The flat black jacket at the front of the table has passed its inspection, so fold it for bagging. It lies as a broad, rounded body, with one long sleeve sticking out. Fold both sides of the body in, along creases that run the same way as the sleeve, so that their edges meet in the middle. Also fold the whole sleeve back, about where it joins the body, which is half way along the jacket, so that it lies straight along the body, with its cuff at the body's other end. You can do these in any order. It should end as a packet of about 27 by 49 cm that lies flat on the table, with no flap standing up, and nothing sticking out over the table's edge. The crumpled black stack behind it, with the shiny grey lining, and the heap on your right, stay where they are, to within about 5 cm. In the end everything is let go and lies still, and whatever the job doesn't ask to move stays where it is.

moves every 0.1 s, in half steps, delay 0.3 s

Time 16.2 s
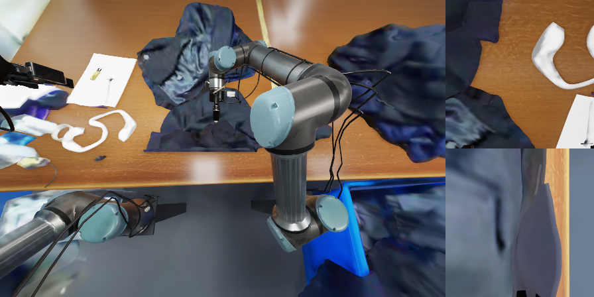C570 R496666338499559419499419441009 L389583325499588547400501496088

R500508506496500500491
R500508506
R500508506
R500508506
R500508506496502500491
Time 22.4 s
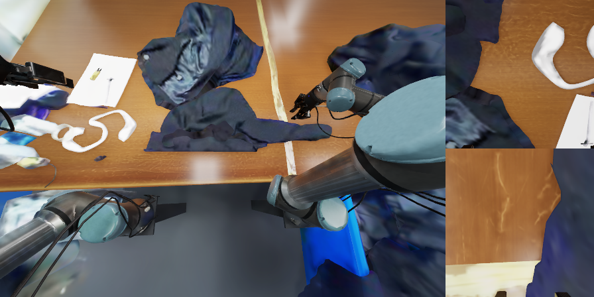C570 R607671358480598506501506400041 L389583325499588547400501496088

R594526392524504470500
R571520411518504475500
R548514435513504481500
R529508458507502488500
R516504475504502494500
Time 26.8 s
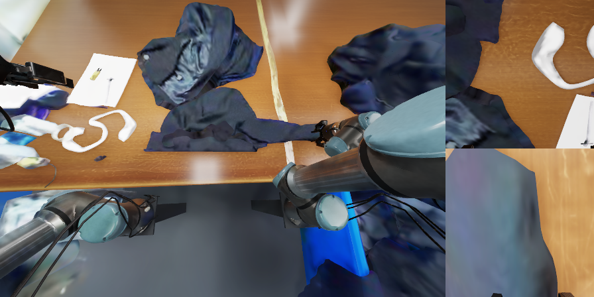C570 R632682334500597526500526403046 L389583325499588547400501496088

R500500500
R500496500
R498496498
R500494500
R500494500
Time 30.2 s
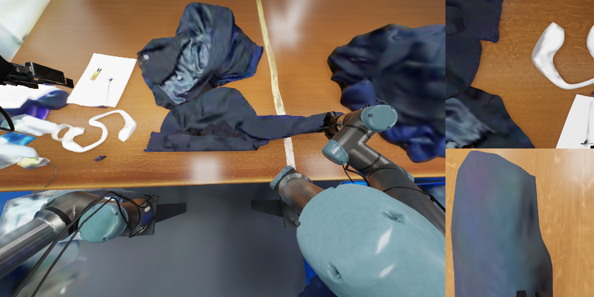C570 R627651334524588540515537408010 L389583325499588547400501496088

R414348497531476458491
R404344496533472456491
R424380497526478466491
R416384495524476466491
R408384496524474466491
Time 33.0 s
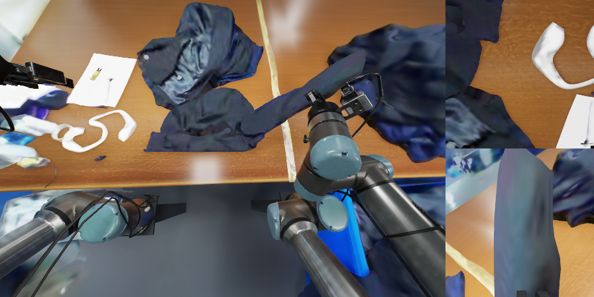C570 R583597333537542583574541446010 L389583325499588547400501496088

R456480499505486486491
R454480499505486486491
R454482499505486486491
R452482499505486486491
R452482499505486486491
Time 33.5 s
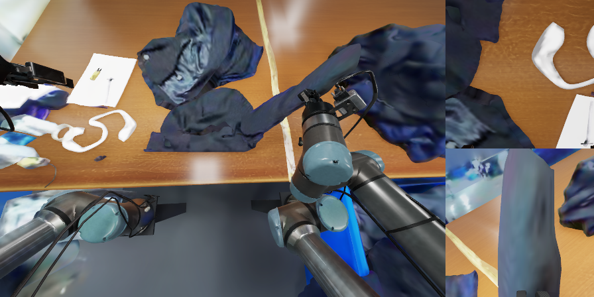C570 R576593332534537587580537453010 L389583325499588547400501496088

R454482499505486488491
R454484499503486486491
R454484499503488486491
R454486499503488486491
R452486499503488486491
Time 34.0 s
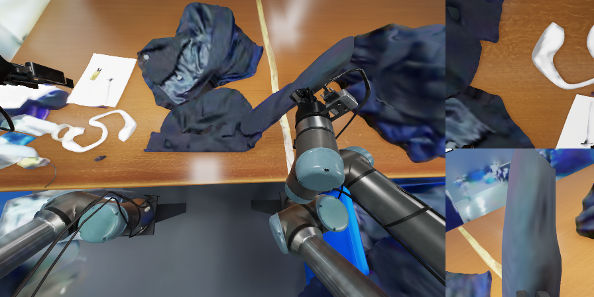C570 R569590332530532590586532460010 L389583325499588547400501496088

R452486497503488486491
R450486497503488486491
R450488497503488486491
R460490498503490488491
R460492498503490488491
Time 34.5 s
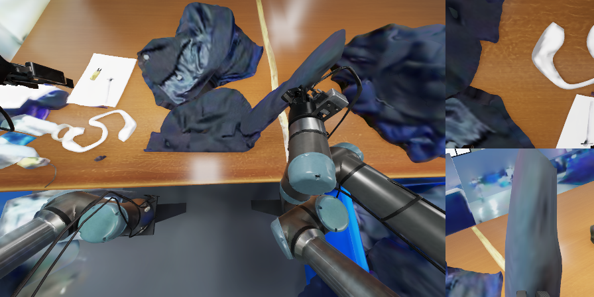C570 R563588332527529592590527465010 L389583325499588547400501496088

R458492499503490488491
R456492499503488486491
R452492499503488486491
R450492499503488484491
R450492499503488484491
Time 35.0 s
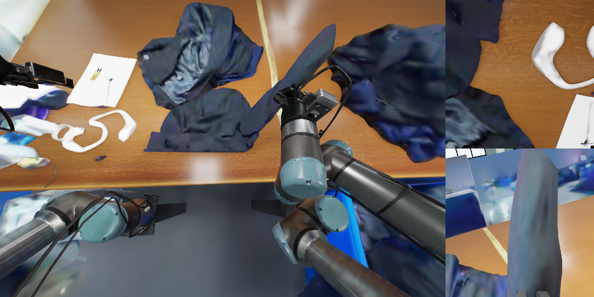C570 R556586332523525594594521471010 L389583325499588547400501496088

R450492499501488484491
R460494498501490488491
R458496499501490488491
R458496499501490488491
R454498499501488488491
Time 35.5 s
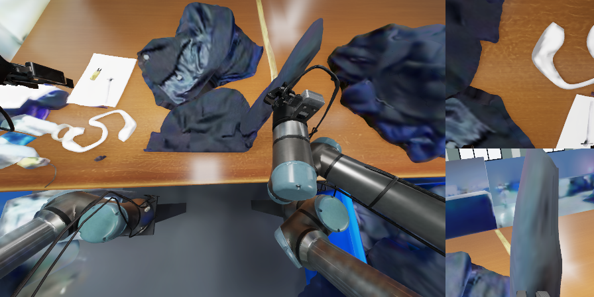C570 R549585332519522596597513478010 L389583325499588547400501496088

R452498499501488486491
R450498497501488486491
R450498497501488484491
R448498497501488484491
R458498499501490488491
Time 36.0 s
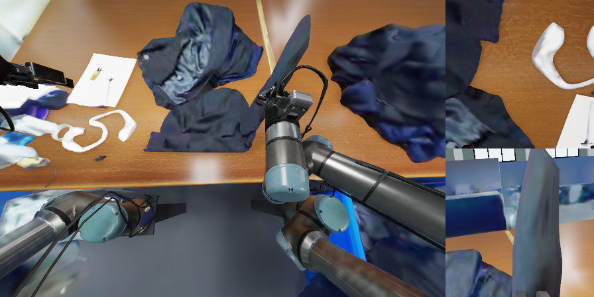C570 R543584332515520597598508483010 L389583325499588547400501496088

R458500499501490488491
R458502499501490488491
R454504499501492486491
R452504499501492486491
R450504497501492486491
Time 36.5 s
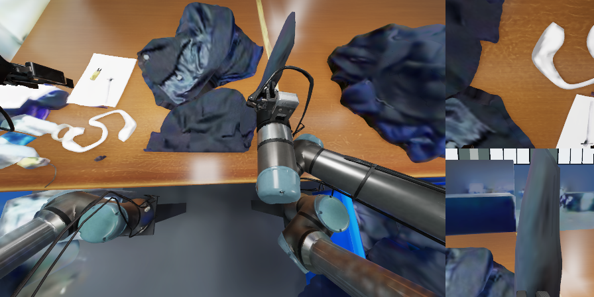C570 R536584332511519598599501489010 L389583325499588547400501496088

R450504497501492486491
R450504497501492484491
R448504497501490484491
R460504498501492488491
R460506498501492488491
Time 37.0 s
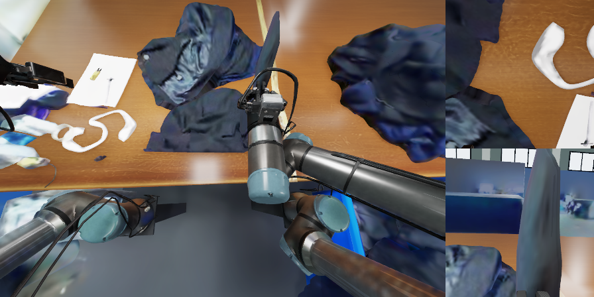C570 R528584332508517598600493493010 L389583325499588547400501496088

R460506498501492488491
R456508499501492486491
R452508499501492486491
R450510499501492486491
R450510497501492486491
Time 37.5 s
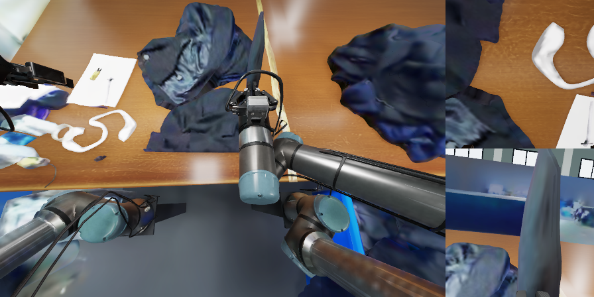C570 R522585331505516599599487497010 L389583325499588547400501496088

R450510497501492486491
R450510497501492484491
R458510499501494488491
R458510499501494488491
R458512499501494488491
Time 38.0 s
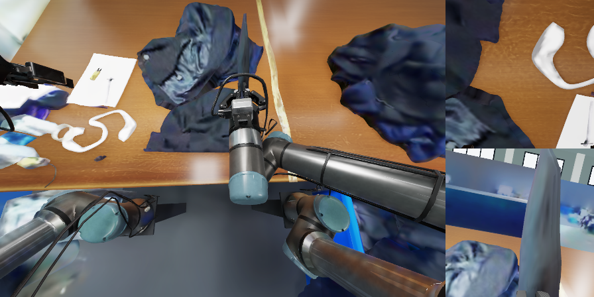C570 R516586331502515599598480501010 L389583325499588547400501496088

R456514497499492486491
R454516497499492486491
R452516497499492484491
R452518497501492484491
R452518497501492484491
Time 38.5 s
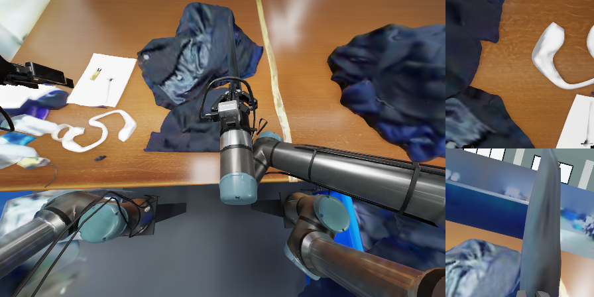C570 R509588331500515599596473504010 L389583325499588547400501496088

R452518497501492486491
R460514498501494488491
R460516498501494488491
R460518498501494488491
R458520499501494486491
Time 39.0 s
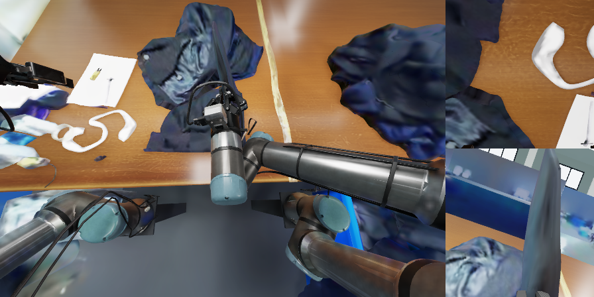C570 R502590331497515599594465508010 L389583325499588547400501496088

R456522497501494486491
R454522497501494486491
R454522497501494486491
R454522497501494486491
R454524497501494486491
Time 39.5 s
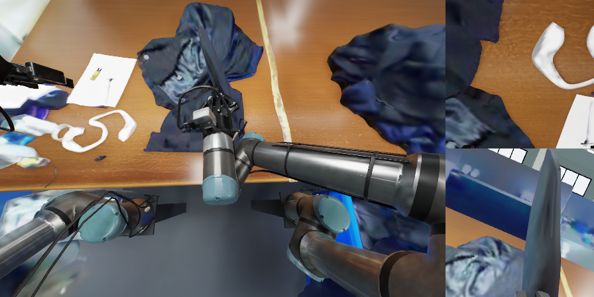C570 R496592331495514599591460510010 L389583325499588547400501496088

R462520498501496488491
R462522498501496488491
R462522498501496488491
R460526498501496486491
R458528497501494486491
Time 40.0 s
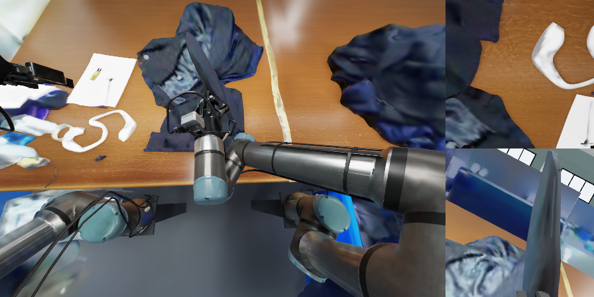C570 R489595331493514599587453513010 L389583325499588547400501496088

R458528497501494486491
R456528497501494486491
R456528497501494486491
R456530497501494484491
R464526498499496488491
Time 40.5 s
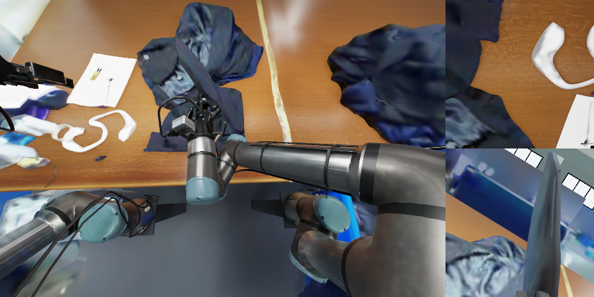C570 R483599331492514599584447515010 L389583325499588547400501496088

R466526498499496488491
R466528498499494488491
R464530498499494486491
R462534496499494486491
R460534496499494486491
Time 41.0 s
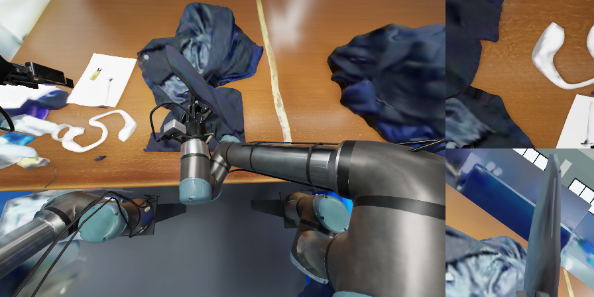C570 R478602331490514598580442516010 L389583325499588547400501496088

R460534496499494486491
R460536496499494484491
R460536496499494484491
R466530498499494486491
R466532498499494488491
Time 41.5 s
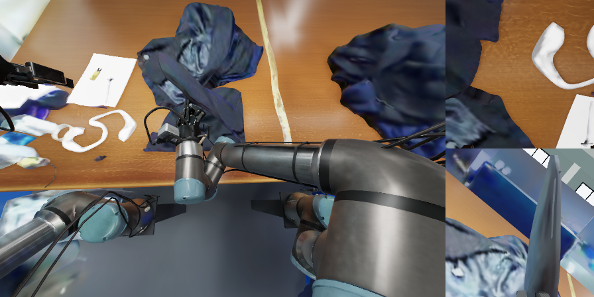C570 R473606331489515598575437519010 L389583325499588547400501496088

R466532498499494488491
R466536498499494486491
R464538496499494486491
R464540496499494486491
R464540496499494486491
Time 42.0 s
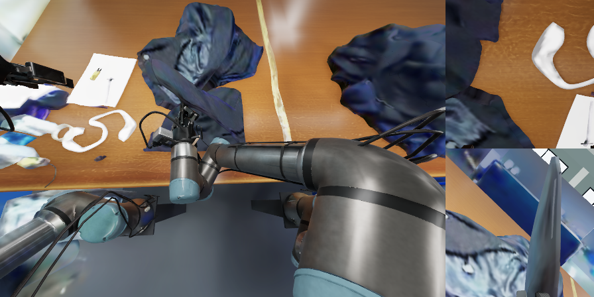C570 R467611331487516598570432521010 L389583325499588547400501496088

R464540496499494486491
R464540496497494484491
R470534496497494488491
R470536498497494486491
R472536498497494486491
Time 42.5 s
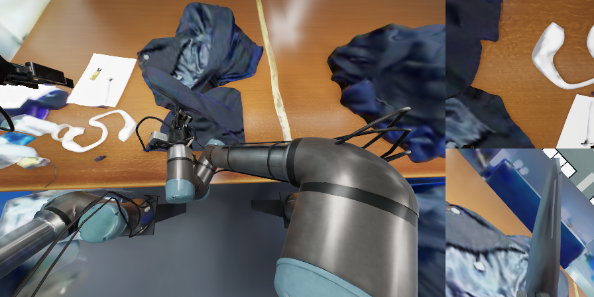C570 R462616331485518597564427523010 L389583325499588547400501496088

R470540498497494486491
R470542498497494486491
R470544496497494486491
R470544496497494486491
R470546496497494484491
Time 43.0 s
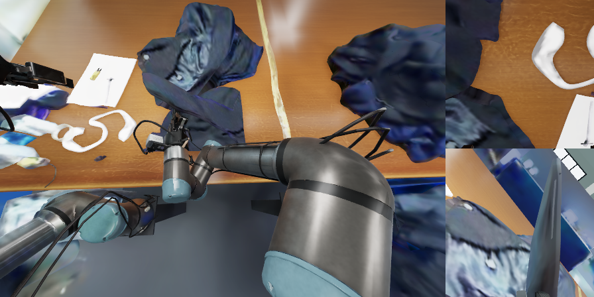C570 R458621331484520597559423526010 L389583325499588547400501496088

R468546496497494484491
R474538498499496486491
R474540498497496488491
R476540497497496488491
R476544497497494486491
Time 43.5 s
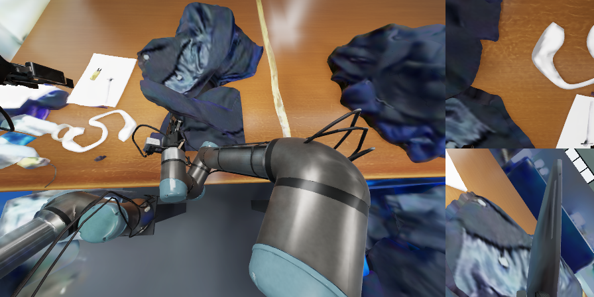C570 R453627330483523596552420528010 L389583325499588547400501496088

R476546495495494486491
R474548496495494484491
R474548496495494484491
R474550496495494484491
R474550498495494484491
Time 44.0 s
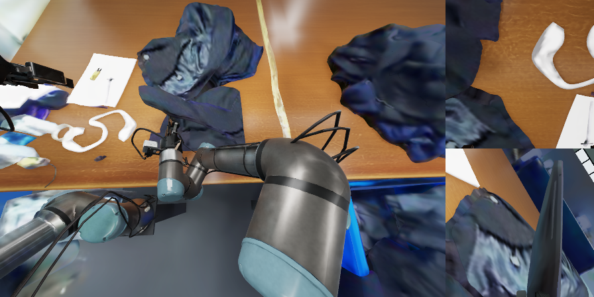C570 R450633330482525595546417531010 L389583325499588547400501496088

R480542497495496488491
R480542497495496488491
R482544497495496488491
R482546497495496486491
R482550497495496484491
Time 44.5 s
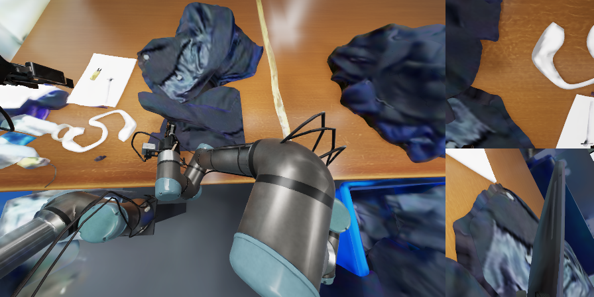C570 R447639330482529594540415534010 L389583325499588547400501496088

R482550497495496484491
R480552497493494484491
R480552497493494484491
R480552497493494484491
R484544497495496486491
